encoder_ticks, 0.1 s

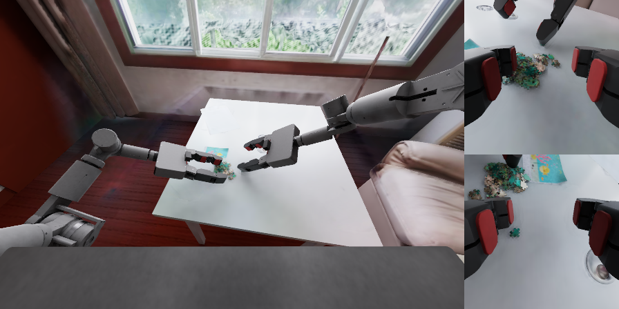R joints 11 88 95 56 -118 -41 52, 680 -70 38, 33 64 -69, 94 -29 18, 106. L joints -118 -79 111 -79 -77 73 57, 600 52 45, 12 -89 -45, -98 -18 11, 106. Torso joints 474. Base. Camera 139 -1 665, 67 0 -75, 0 -100 0
2172,3049,3128,2685,709,1578,2645,106,702,1149,3313,1154,1177,2878,2694,106,474,0,0,2048

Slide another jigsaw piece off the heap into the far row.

2167,3059,3127,2672,705,1579,2658,106,694,1149,3320,1161,1181,2884,2670,106,474,0,0,2048
